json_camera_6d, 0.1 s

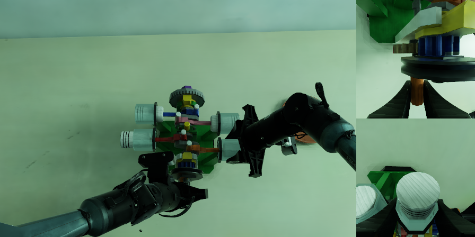R 128 73 782, -48 38 79, -1 90 -44, 48. L 6 174 767, 36 16 92, 93 -13 -34, 18. Camera 855, -1 -44 -90
{"right": {"position": [0.128, 0.073, 0.782], "rotation": [0.875, 0.221, 0.430, -0.008, 0.896, -0.443], "gripper": 0.048}, "left": {"position": [0.006, 0.174, 0.767], "rotation": [-0.065, -0.978, 0.197, 0.932, -0.130, -0.339], "gripper": 0.018}}

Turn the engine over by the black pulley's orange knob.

{"right": {"position": [0.128, 0.073, 0.782], "rotation": [0.875, 0.221, 0.430, -0.009, 0.896, -0.443], "gripper": 0.006}, "left": {"position": [-0.004, 0.168, 0.760], "rotation": [-0.084, -0.977, 0.195, 0.932, -0.147, -0.332], "gripper": 0.000}}
